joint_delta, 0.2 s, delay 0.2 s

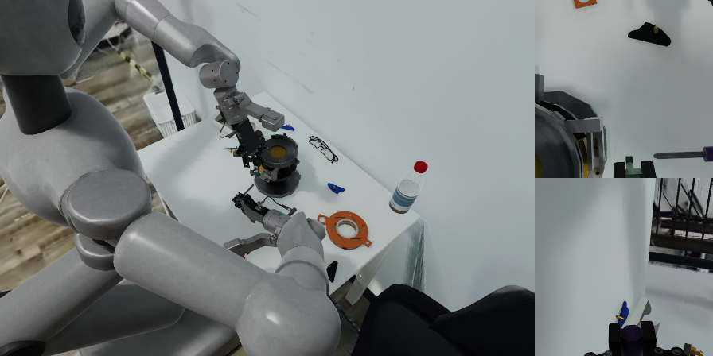R joints 78 63 -122 -95 -63 -38 -40, 289 -104 111, -12 92 -38, -10 37 92, 13. L joints -106 21 113 -100 -102 43 -1, 385 -73 194, 12 -43 -89, -96 -27 0, 11. Camera 21 -565 878, 39 49 -78, 78 -63 0

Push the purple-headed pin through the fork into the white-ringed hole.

R498499501502500500498487 L500499503519517500476489
